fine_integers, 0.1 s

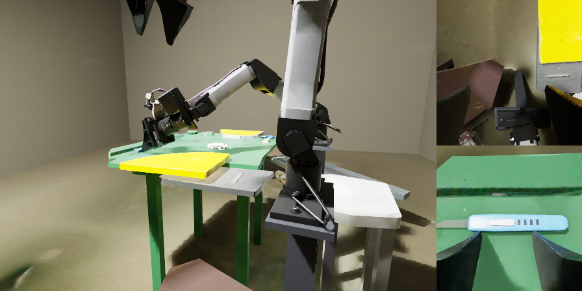R 545 61 19, 92 -6 -39, -6 -100 0, 59. L 280 356 316, 49 1 -87, -1 -100 -2, 87. Camera -37 783 199, 39 -90 -20, -92 -40 0
54493,6106,1852,25856,-788,17127,5870,27993,35633,31557,-30260,275,-7884,8700

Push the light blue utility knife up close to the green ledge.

54563,5887,1410,25804,-740,16986,5765,27990,35629,31566,-30260,276,-7890,8700
